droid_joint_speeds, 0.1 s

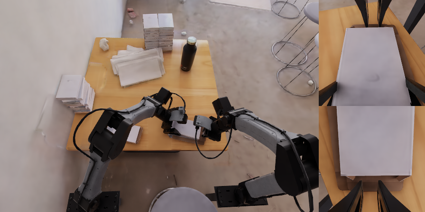R joints 14 93 51 -39 -17 -57, 273 -193 28, 8 32 -94, 95 -31 -3, 23. L joints -37 132 93 -31 47 62, 318 -81 25, -25 -72 -65, -95 31 2, 86. Camera -5 48 818, 49 -3 -87, -4 -100 1

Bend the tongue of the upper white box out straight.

[0.00, 0.07, 0.05, 0.07, 0.00, 0.00, 0.77, 0.00, 0.00, 0.00, 0.00, 0.00, 0.00, 0.14]
